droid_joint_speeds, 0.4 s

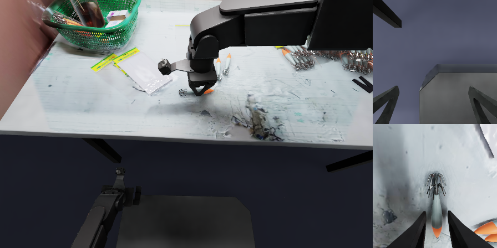R joints -84 16 106 -82 -76 28 69, 548 -15 21, 1 0 -100, 99 12 1, 30. L joints -21 -7 1 76 7 -3 -35, 303 255 -346, 35 -1 -94, -1 -100 0, 99. Torso joints 140. Base. Camera 220 22 400, 48 -1 -88, 2 -100 2

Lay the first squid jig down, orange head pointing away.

[0.01, 0.00, 0.00, 0.01, 0.00, 0.00, 0.00, 0.73, 0.00, 0.00, 0.00, 0.00, 0.00, 0.00, 0.00, 0.01, 0.000, 0.000, 0.000, 0.000]
